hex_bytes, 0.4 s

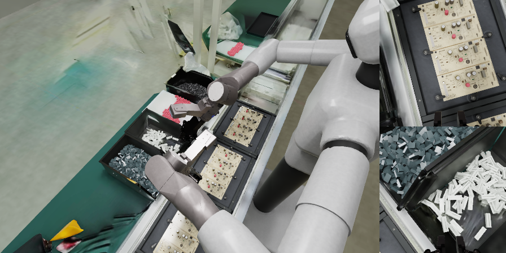R -33 716 463, -56 81 -19, -33 -1 94, 14. L 19 714 311, 32 89 32, 71 0 -70, 20. Camera 829, 0 81 59, 100 0 0

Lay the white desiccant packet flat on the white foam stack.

60A8586AD71A7F19453AA800800800800800800B88
